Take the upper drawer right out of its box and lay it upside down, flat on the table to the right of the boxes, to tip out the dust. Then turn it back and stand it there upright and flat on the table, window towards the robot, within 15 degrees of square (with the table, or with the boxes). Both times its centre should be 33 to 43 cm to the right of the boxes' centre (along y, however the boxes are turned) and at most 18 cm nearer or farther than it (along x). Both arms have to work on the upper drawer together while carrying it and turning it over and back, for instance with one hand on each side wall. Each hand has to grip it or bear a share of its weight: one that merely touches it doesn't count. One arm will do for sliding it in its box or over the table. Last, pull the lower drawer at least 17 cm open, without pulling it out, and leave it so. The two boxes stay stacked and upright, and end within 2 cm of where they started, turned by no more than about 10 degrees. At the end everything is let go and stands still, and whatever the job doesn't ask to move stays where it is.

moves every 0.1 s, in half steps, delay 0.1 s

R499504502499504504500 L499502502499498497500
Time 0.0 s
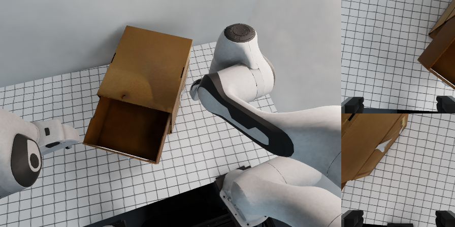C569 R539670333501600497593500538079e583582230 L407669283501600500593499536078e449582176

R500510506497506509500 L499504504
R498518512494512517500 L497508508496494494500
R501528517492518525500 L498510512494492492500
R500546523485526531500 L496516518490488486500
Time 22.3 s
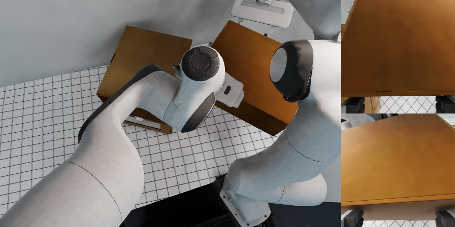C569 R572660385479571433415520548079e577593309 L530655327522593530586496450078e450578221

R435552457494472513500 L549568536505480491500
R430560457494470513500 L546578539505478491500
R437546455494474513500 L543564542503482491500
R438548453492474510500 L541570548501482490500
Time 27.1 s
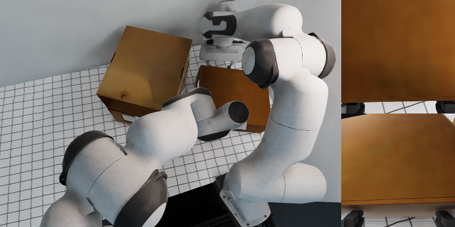C569 R558726394500580440401506509079e572614329 L546724324495598520599507491078e472605258

R487496506504492506500 L511530529503498503500
R491496514504492506500 L509526518
R495494521505494504500 L507524504499500502500
R498494525503496503500 L504516493
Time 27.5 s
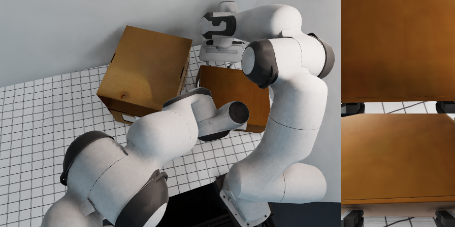C569 R558727395499580440401506509079e572615329 L546724324494598520599507492078e472605258

R501492528501498503500 L501508484
R500506530508498501500 L499526478504500499500
R496518530516496501500 L494542475510500497500
R492526525523496501500 L491554482514500496500
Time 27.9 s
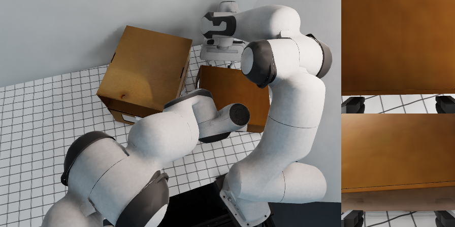C569 R559730397499582442401506510079e572617330 L547726321495598521599507492078e473605257

R488528517525494500500 L488560492516500497500
R487522506523494501500 L491558501515502499500
R488512498521494501500 L498554506513502498500
R489502496519494500500 L501550509511502499500
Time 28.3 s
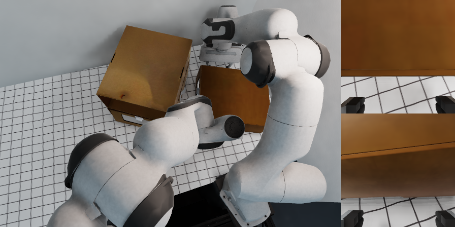C569 R559737400499587451401504510079e572618331 L544731319496596527599506492078e476606256

R489496494517494499500 L505548510509502499500
R490490492515494499500 L504546512507502498500
R491484490515494499500 L504546512507500498500
R491482490513494498500 L504546514507500498500
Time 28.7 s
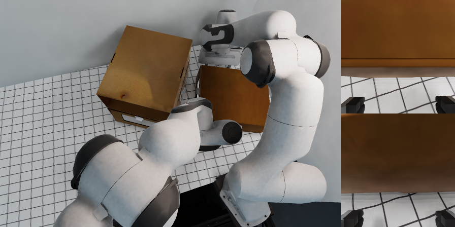C569 R559741401498590456401503510079e572618331 L544734319497595531600506492078e478607256

R491480489513494498500 L504544514506502500500
R492474491511496499500 L506538513506502500500
R492470491509496499500 L508534513
R494468492507496498500 L508528513
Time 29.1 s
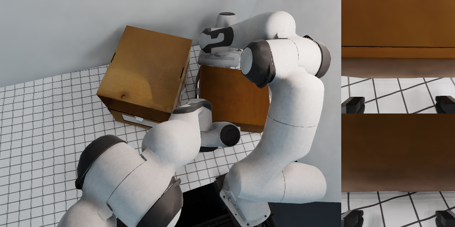C569 R558743400499591459401503510079e572618330 L544737319497595532600506492078e479608256

R494466492507496498500 L510526514
R494468494507496498500 L508526513
R494470492504496499500 L508526513
R496476492 L510526514
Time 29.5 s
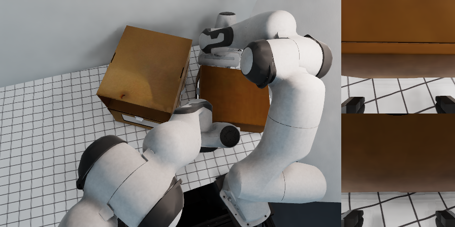C569 R558740400499592460400503509079e571616329 L543737319497594533600506492078e480609256

R498484495 L511520512
R501496498 L509512510
R502504501 L506504506
R501508503 L503496503
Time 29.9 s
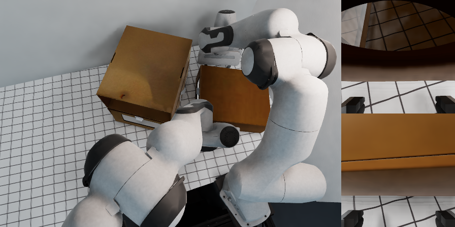C569 R558737399500592461400504508079e570613327 L545741320497594534599506491078e481612257

R499508504 L499494502
R498508506 L496492499
R496506505 L495494496
R496506505 L495494496
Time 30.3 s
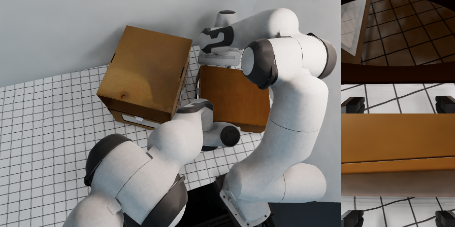C569 R558738399501592461400504508079e570613327 L545741321498594534599505492078e481612258

R496506507 L495494496
R496506507 L495494496
R496504507 L495494496
R497502508 L495494496
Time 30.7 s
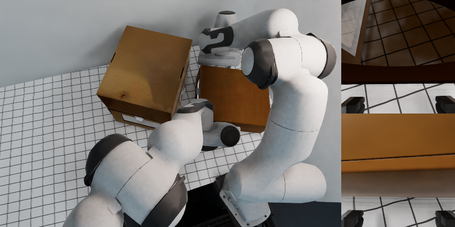C569 R558738398500592461400504508079e571613328 L545741321498594534599505492078e481612258

R497500508 L495494496
R498500506 L495494496
L495496496
L495496496
